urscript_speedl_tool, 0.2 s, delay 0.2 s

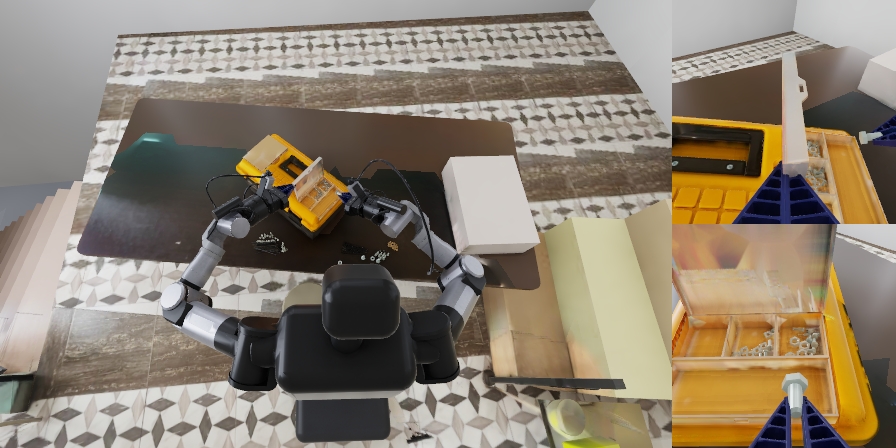R 35 1092 595, -69 44 58, 64 -1 77, 9. L -140 1023 597, 65 25 71, 75 -14 -64, 2. Camera 1336, 1 92 40, 100 -1 0

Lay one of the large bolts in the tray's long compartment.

speedl(in_tool([-0.002, -0.001, 0.002, 0.02, 0.00, 0.02]), a=5) # right
rq_move(255) # right
speedl(in_tool([0.000, 0.000, 0.000, 0.00, 0.00, 0.00]), a=5) # left
rq_move(255) # left
